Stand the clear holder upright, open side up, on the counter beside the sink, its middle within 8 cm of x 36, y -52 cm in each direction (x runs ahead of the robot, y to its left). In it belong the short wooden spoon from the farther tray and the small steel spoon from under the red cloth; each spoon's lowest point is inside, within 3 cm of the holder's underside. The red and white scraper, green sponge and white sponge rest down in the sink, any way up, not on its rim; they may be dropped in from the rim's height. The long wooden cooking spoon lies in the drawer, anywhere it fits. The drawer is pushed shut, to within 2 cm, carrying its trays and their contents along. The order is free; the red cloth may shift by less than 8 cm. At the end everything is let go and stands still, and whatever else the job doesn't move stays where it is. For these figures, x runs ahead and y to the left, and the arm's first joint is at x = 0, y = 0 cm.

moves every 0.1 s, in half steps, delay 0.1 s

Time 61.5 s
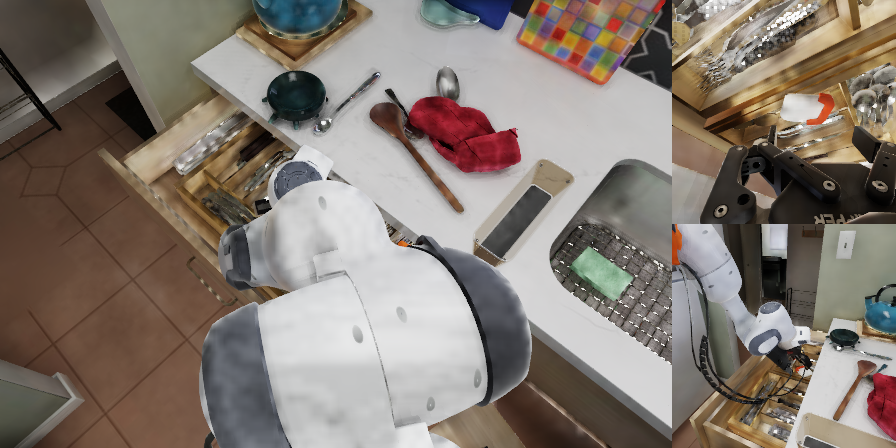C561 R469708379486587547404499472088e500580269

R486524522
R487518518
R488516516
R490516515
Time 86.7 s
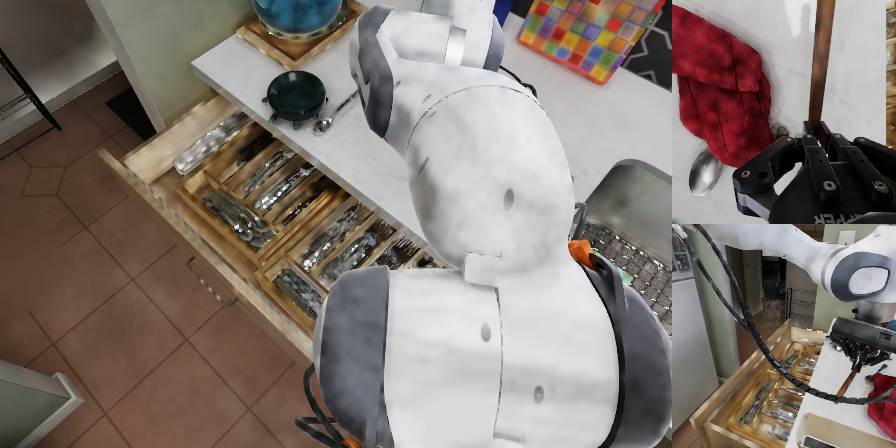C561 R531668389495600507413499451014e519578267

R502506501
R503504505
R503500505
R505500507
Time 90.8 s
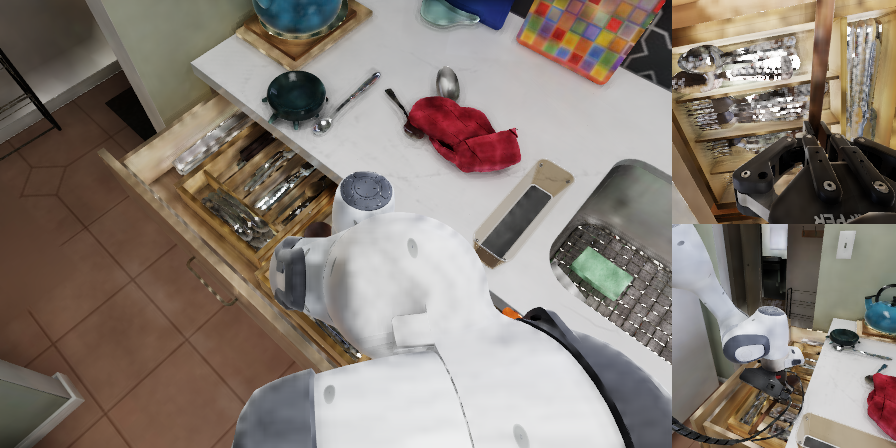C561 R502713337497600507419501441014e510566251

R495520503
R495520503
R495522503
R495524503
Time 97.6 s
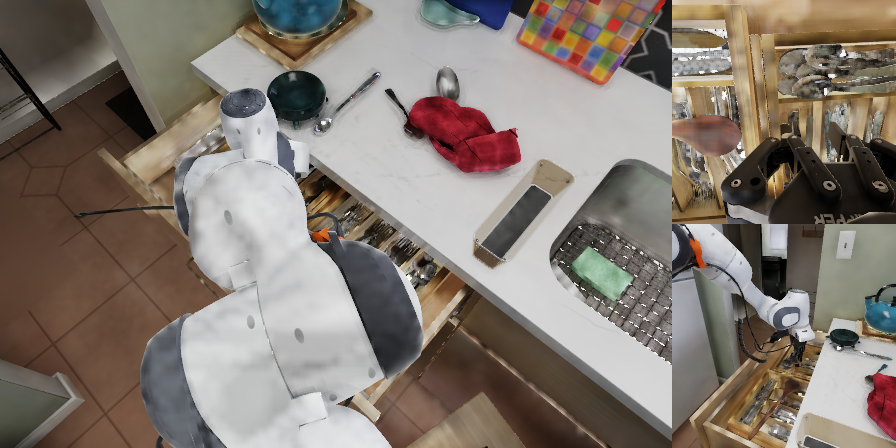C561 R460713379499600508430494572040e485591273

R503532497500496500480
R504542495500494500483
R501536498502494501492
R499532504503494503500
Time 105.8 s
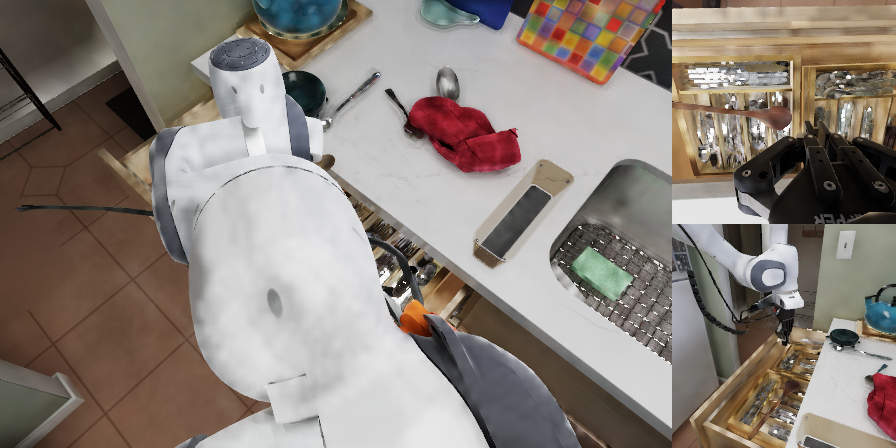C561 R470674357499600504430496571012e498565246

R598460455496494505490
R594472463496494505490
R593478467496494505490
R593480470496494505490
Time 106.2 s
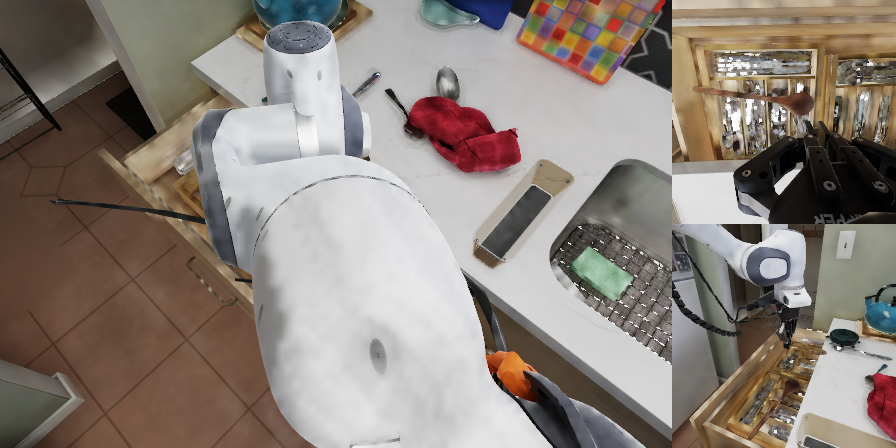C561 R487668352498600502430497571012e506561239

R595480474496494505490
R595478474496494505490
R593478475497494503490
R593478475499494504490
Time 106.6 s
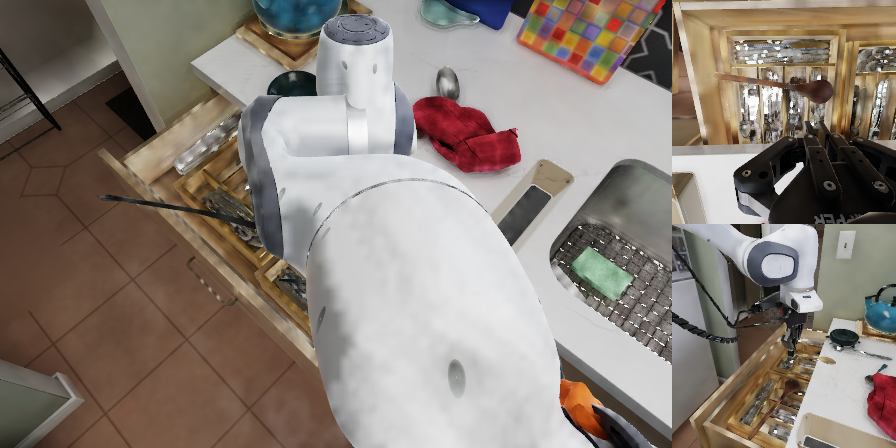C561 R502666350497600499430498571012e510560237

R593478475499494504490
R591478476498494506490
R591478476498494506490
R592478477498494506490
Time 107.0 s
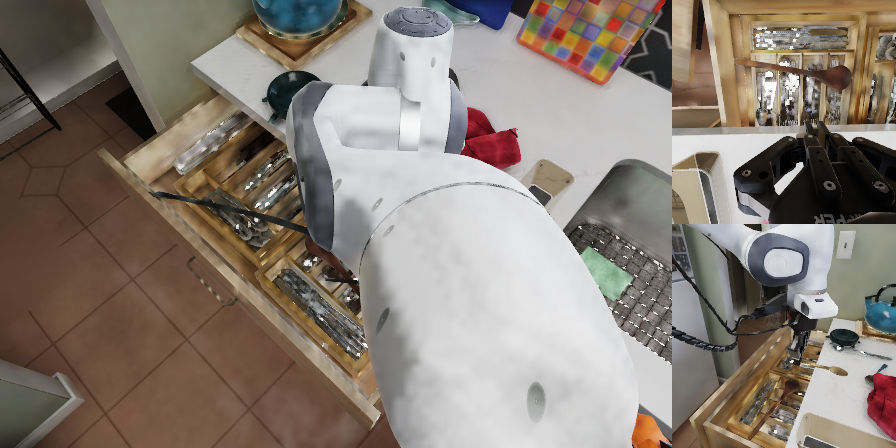C561 R515664348496600498429499571012e512559236

R589476480499494504490
R590476483499494504490
R590474486497494503490
R591474487497494503490
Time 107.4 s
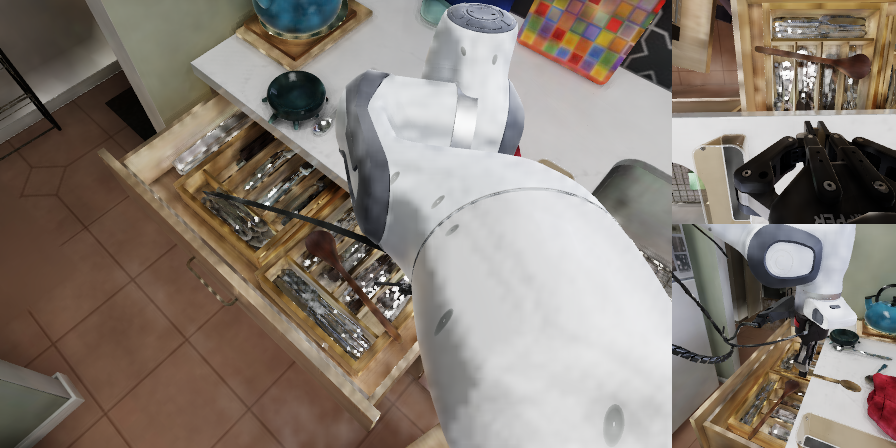C561 R531662345495600496429499571012e516559234

R593474488497494503490
R593474491497494503490
R594476492497496503490
R595480495497496503490
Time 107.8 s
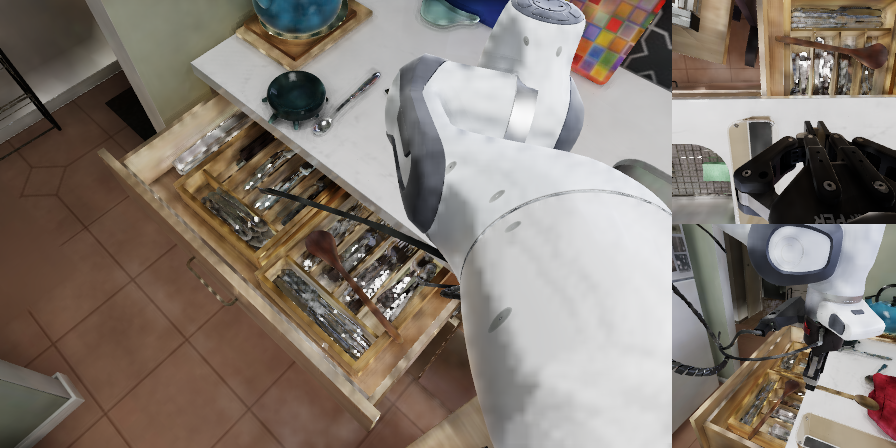C561 R545658342494600495429500571012e518559235

R596484499496494505490
R595488501496494505490
R580518503496494505490
R561546506499496504490
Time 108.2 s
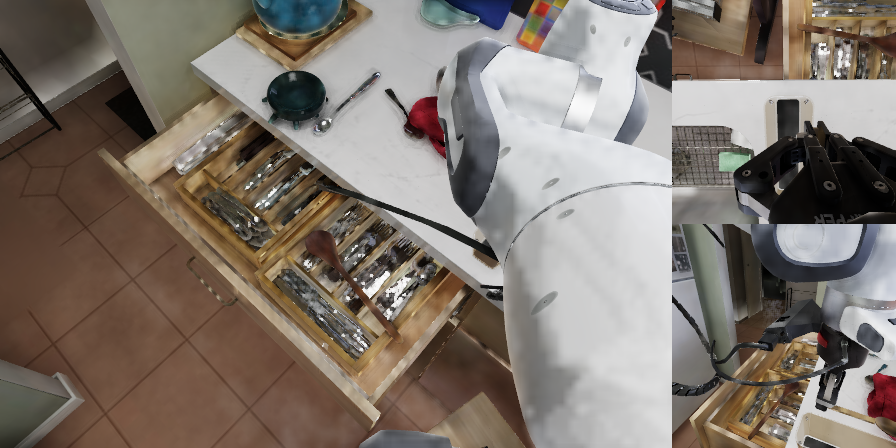C561 R560656340495600493429502570012e519560237

R540554509500496506490
R524562513502496504490
R511560515503496505490
R504556514506498505490
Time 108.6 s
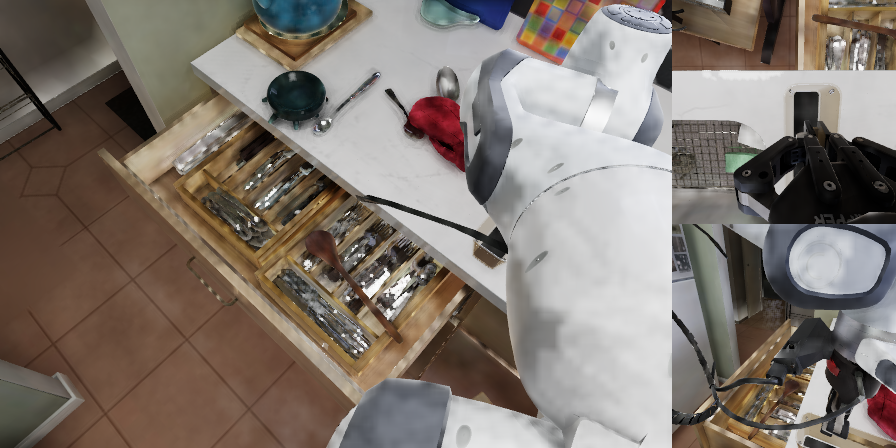C561 R566664339495599490428504570012e519562242

R501540514506498505490
R499534513508498507490
R499528513508498507490
R498528511509498505490
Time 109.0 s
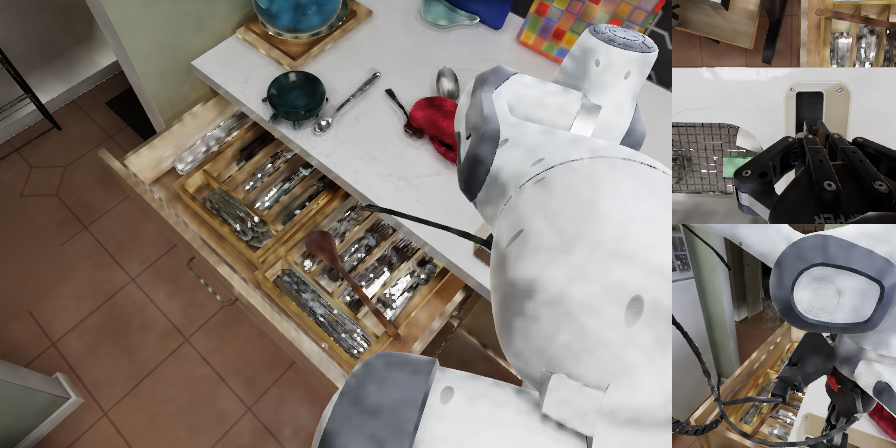C561 R566670339495599489428504570012e519563245

R499528510509498505490
R499522510509498505490
R496522510508498507490
R496522510508498507490
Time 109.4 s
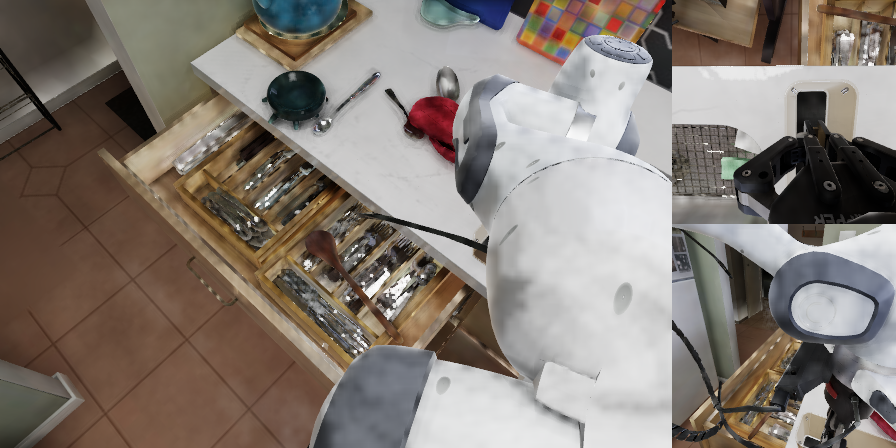C561 R566672339495599489428504570012e518563246

R498524511508498507490
R498520511509498505490
R498516511509498505514
R497510513509498505511
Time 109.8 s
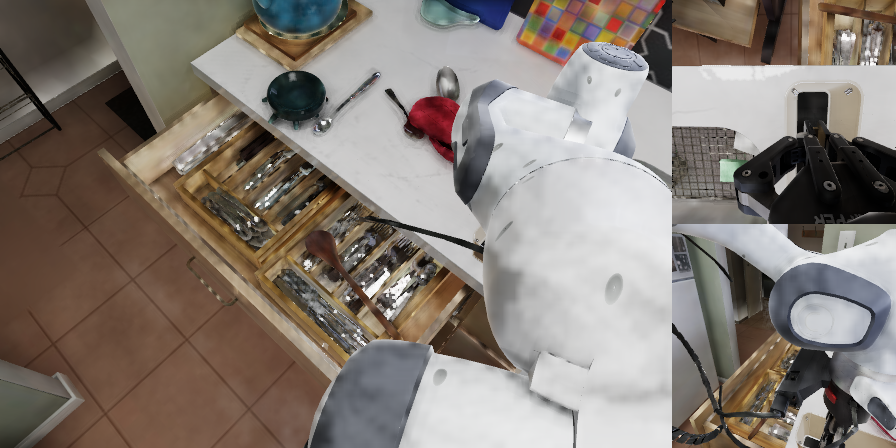C561 R566675339495599489428504570012e518564247

R495506512508498507511
R495506512508498507500
R495506512508496507500
R498506509506498505500
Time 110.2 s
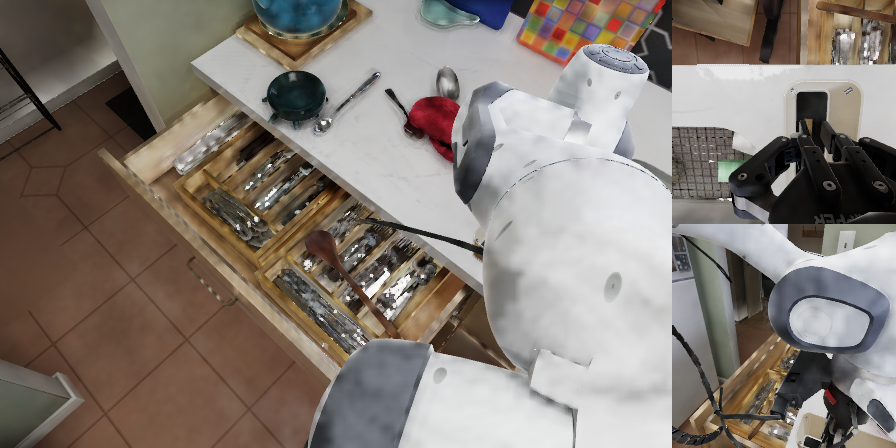C561 R566675340494599491428502569022e518564247

R498504506
R499504504
R499502502
hold
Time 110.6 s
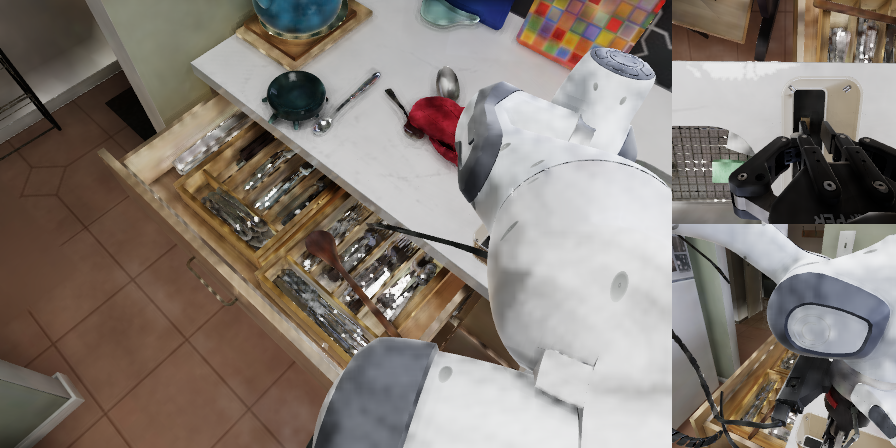C561 R566675340492599493428500569022e519564247

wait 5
R497454503
R495410506
R485400529503490497500
R472402547505482497500
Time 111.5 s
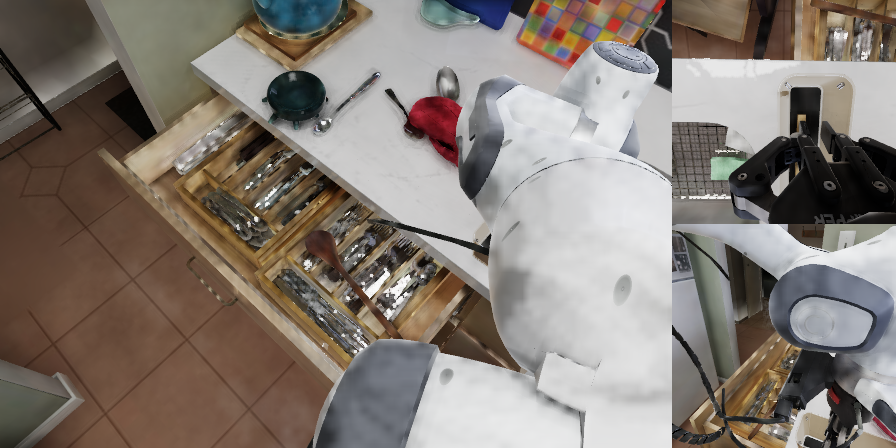C561 R566672342492599494427498568022e519564246

R468424555505476494500
R463454563505472494500
R462476571505468494500
R464488578507466492500
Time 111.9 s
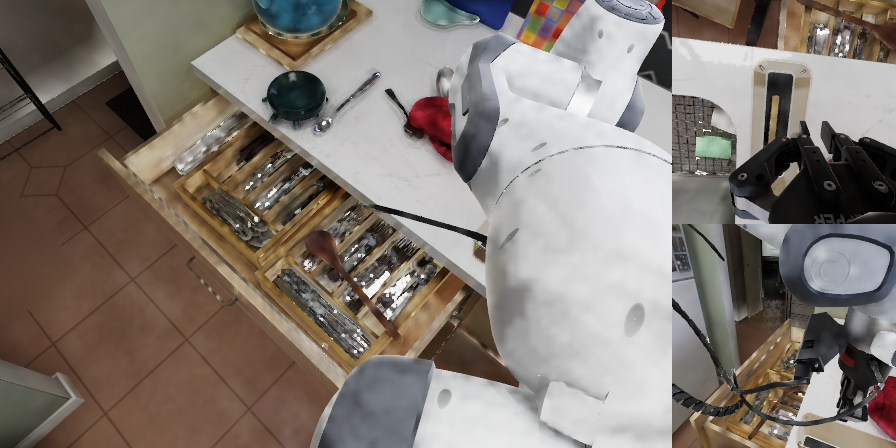C561 R560660352493600500419494558022e518563246

R465496589507466492500
R464498599509466492500
R463498603511466494500
R464500604512464495500
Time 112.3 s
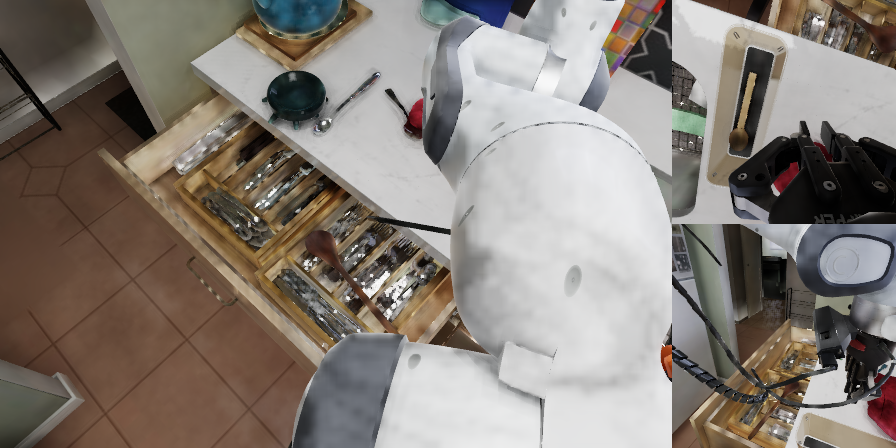C561 R554660364495600504410494543022e516566251

R464502604512466495500
R466502603512466495500
R467504604514466493500
R466504606514464493500
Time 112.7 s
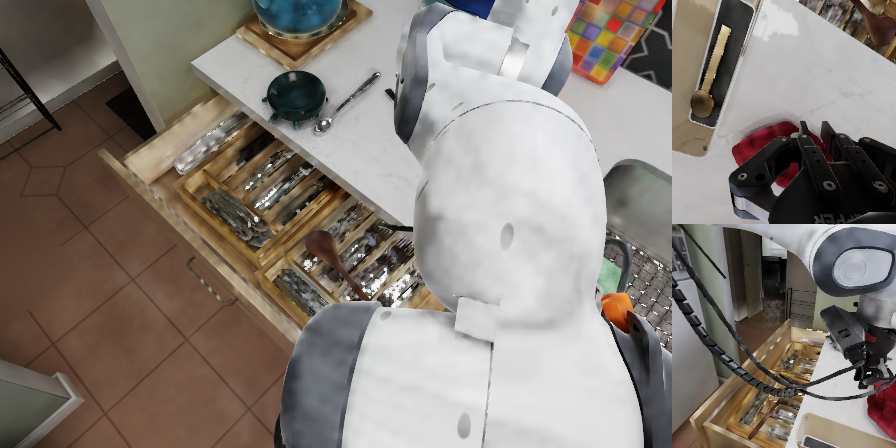C561 R547661377496599511404493527022e514570258

R466506606514464493500
R466508606514464496500
R466510606514464496500
R465512607515464495500
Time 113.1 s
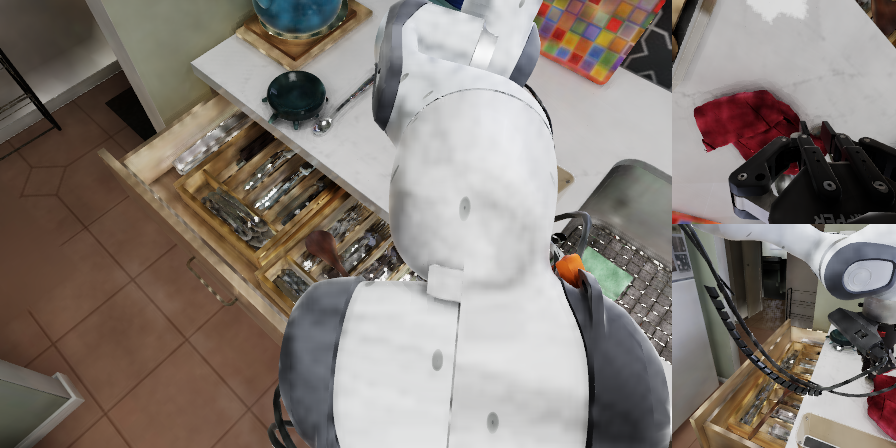C561 R542662389495599516401493511022e514575264

R465514607515464495500
R462516607515464495506
R462516607515464495506
R464514602514466496500
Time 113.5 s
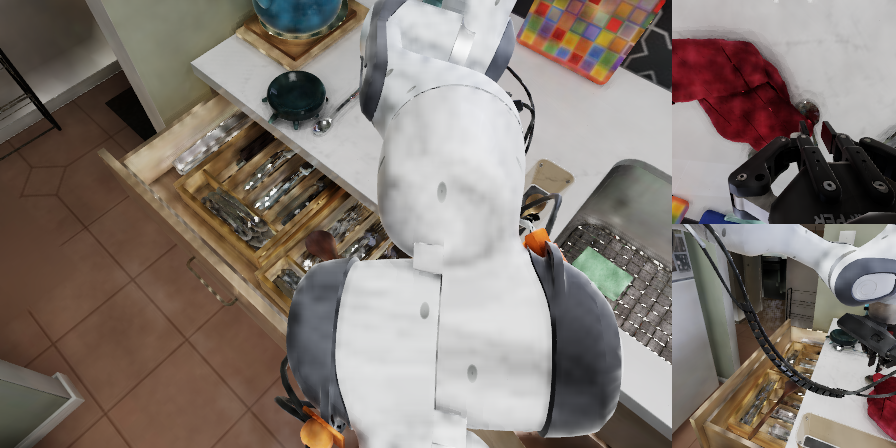C561 R536666404493597523401495491029e514583272

R473510583511474496500
R476506572508478497500
R479502564508480497500
R478500558508482497500
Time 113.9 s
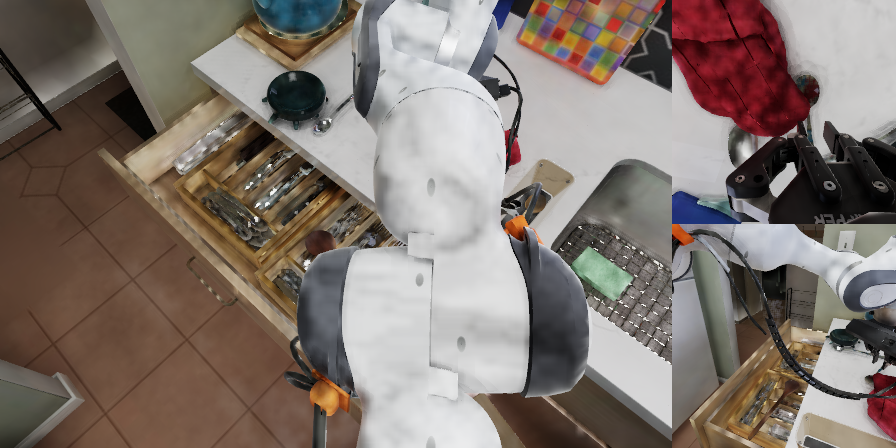C561 R533668412492596526402497481029e515589278

R478500550507484498500
R480500544506486500500
R483498538504488498500
R482498535504488498500
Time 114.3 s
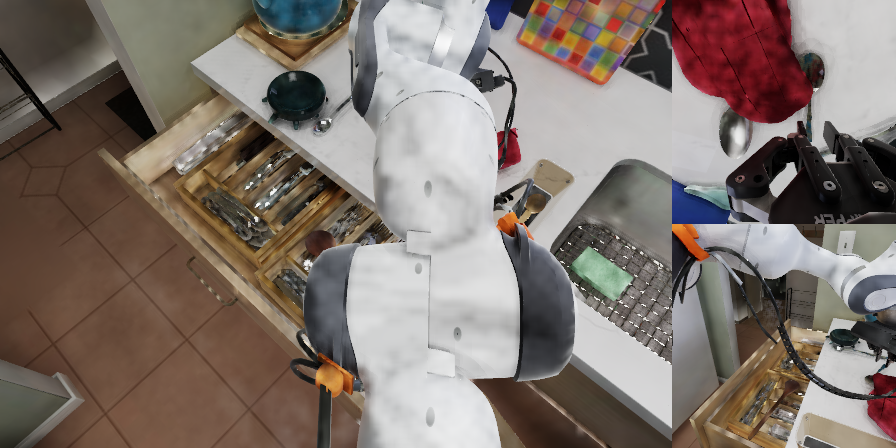C561 R531669418490595529404498474029e515594281

R481498531504488498500
R481498528503488500500
R482496524501490498500
R484496518501492498500
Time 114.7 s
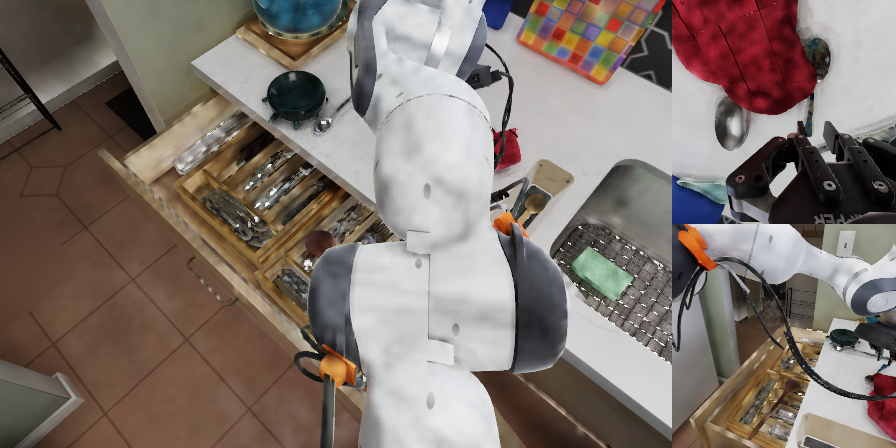C561 R530670421490595531404499470029e516597283

R487494512
R485494508
R486492507
R488494505
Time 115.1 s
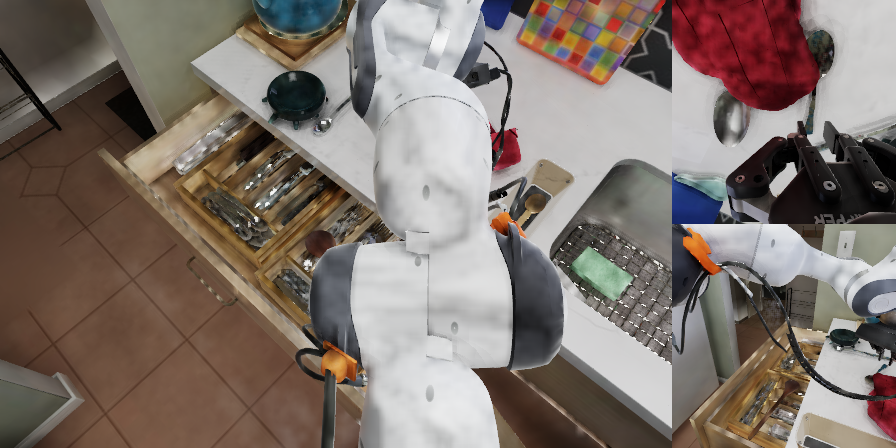C561 R529670423490594532405500469029e516599284

R489496504
R493498502
hold
hold
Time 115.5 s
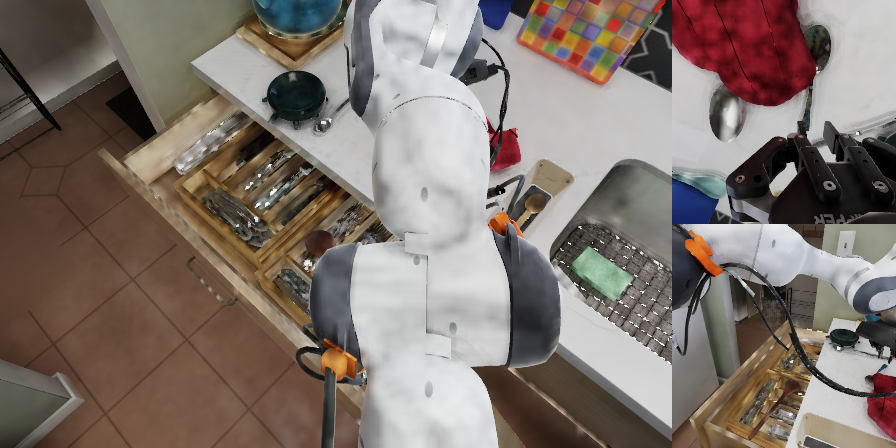C561 R528669423489594531405500467029e516600284

hold
hold
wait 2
R499528504
R495558509500498500500
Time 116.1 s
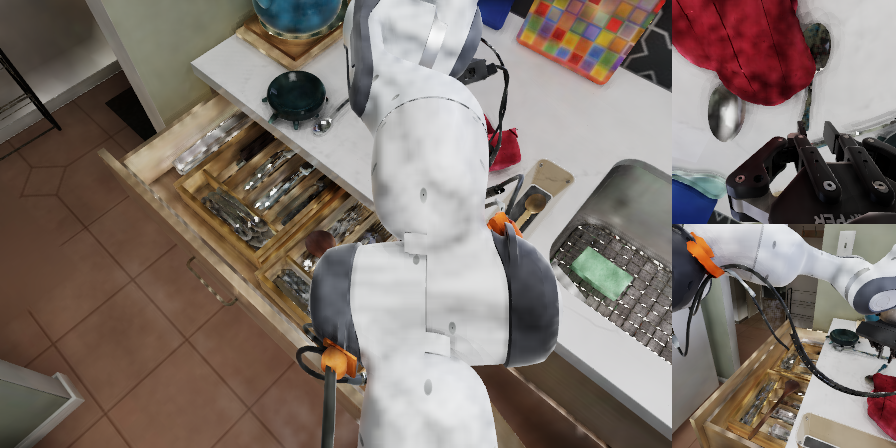C561 R528669423489595531406500467029e516601285

R492574515
R491572519
R495558524
R496534523
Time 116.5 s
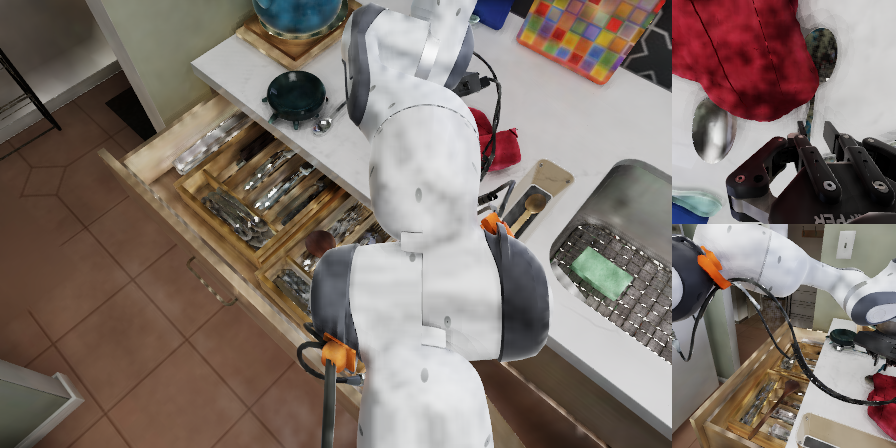C561 R527679423489595528406499466029e516604286

R497514521
R498500517
R498498514
R498498511504500501472
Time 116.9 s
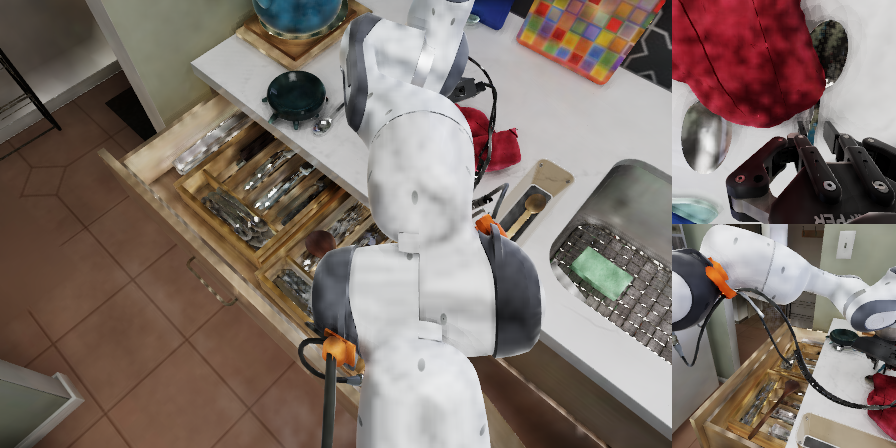C561 R527682425490595529406500466029e516607288

R499500510503500503472
R498500509503500503474
R499500507503500503483
R500500506502500501489
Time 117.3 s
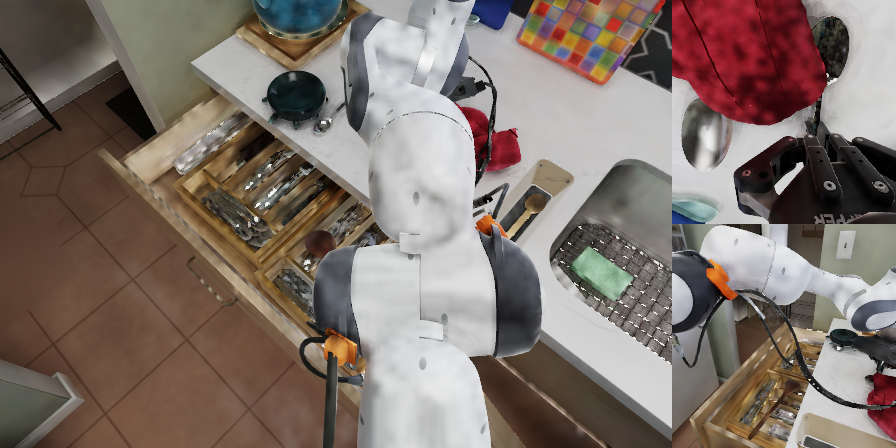C561 R527682425489595529406500466011e516608288

R499502504503500500489
R499502504503500500489
hold
hold
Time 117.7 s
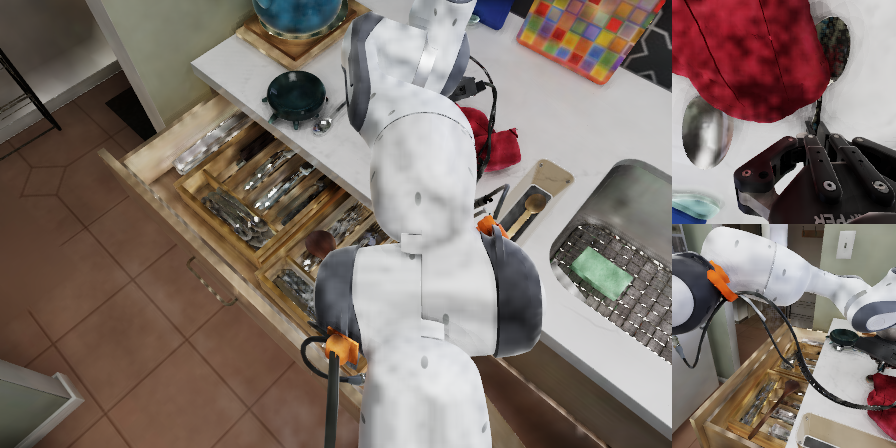C561 R527682426489595531406500466011e517608288

R498502496
R498502496
R473492485
R449482474
R440478469
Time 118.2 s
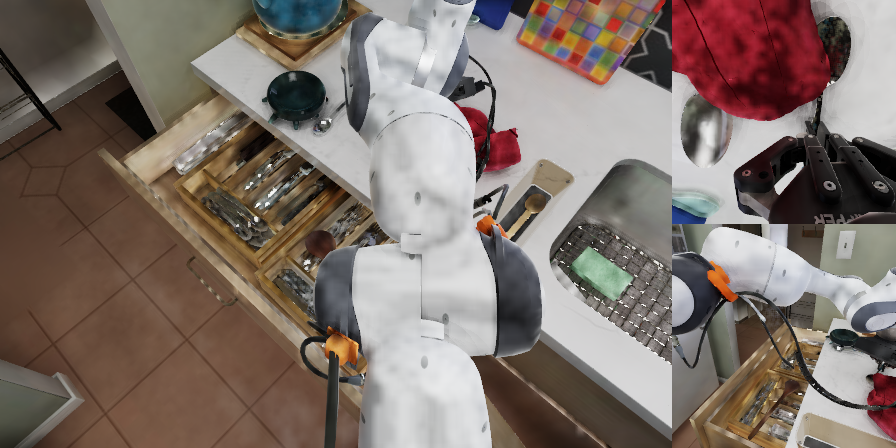C561 R525682427489594532406500466011e515607288

R443452456
R457426449
R476410445496504499490
R490404441496506499490
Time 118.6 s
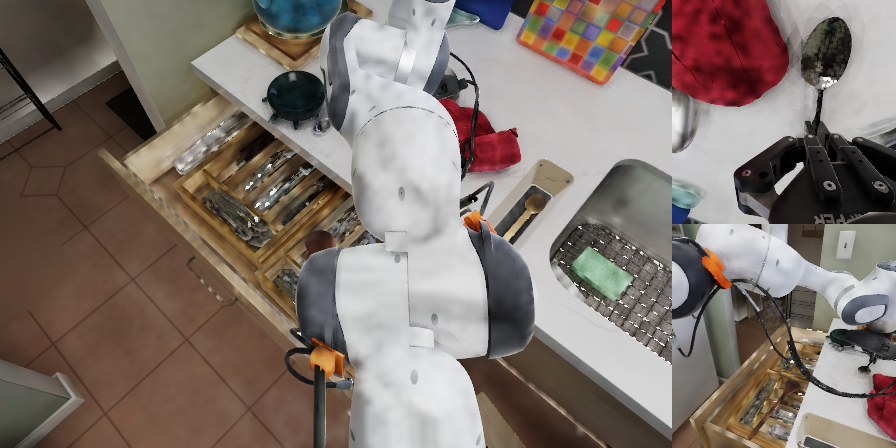C561 R517677425487594533407500464011e513602286

R499430446494506498490
R505458451491506498490
R507482458490504496490
R508496464491504495490
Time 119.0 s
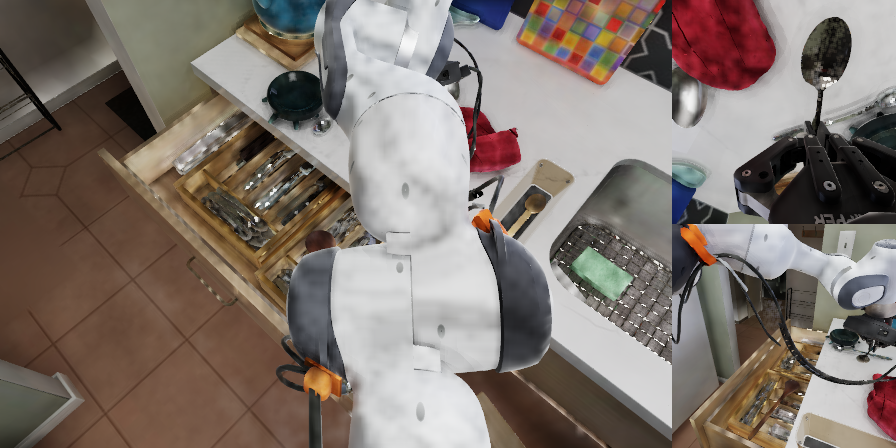C561 R515667422486593534407499464011e512595281

R508498470491504495490
R507494471491504495490
R505490476494504495490
R505488483495504496490
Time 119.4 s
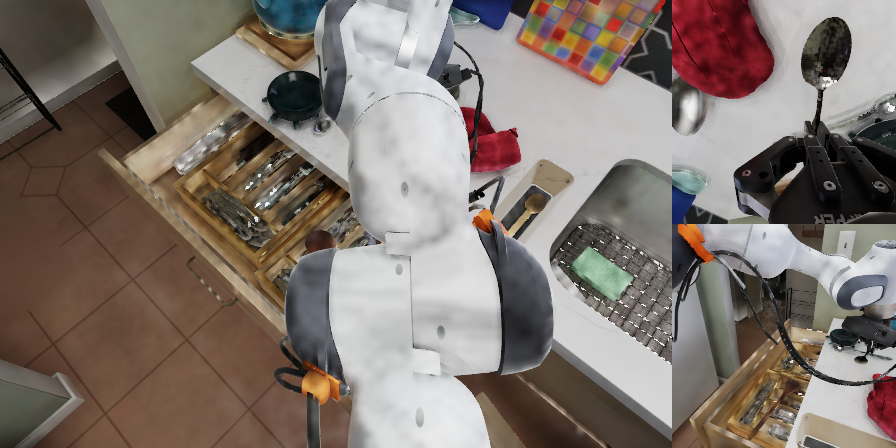C561 R516668420487594532406499465011e511594281

R502490489
R502496494
hold
R502506504
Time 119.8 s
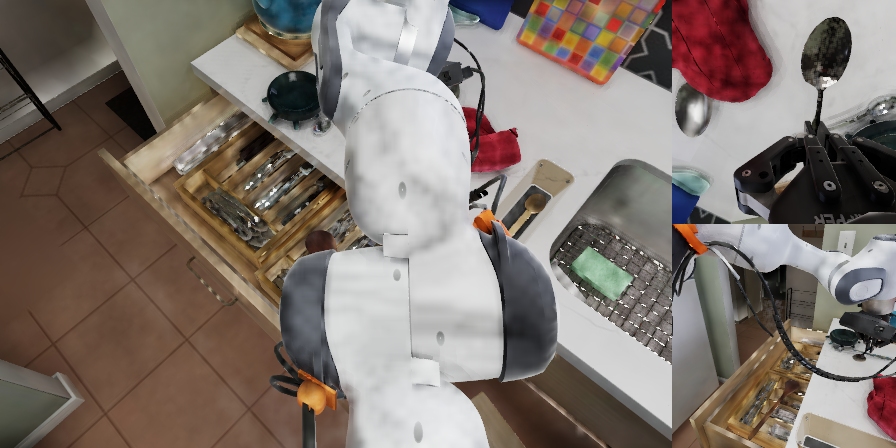C561 R516666418489595530406500466011e511591279

R500506506
R499504507
R499502507
R499502507
R499502507
R499502507
R499502507
R517496483503510500490
R534488461506520500490
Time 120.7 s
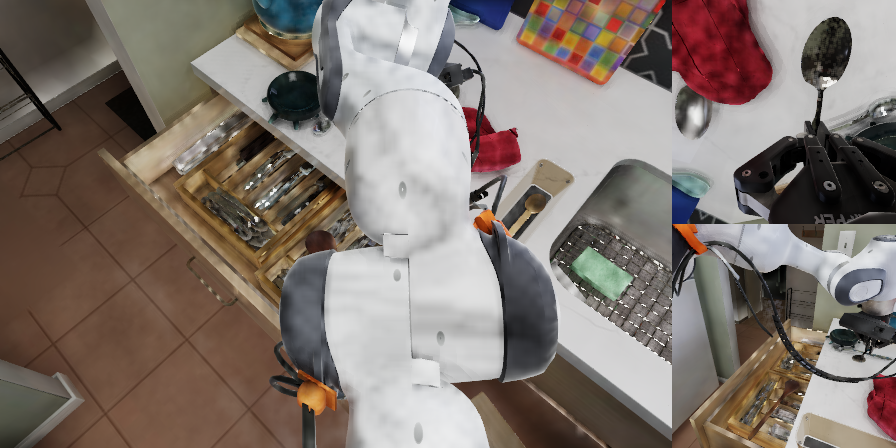C561 R516667417489595530406500467011e511590278

R551480438507528498490
R557472414507532498490
R557466398506534500490
R554466390507534501490
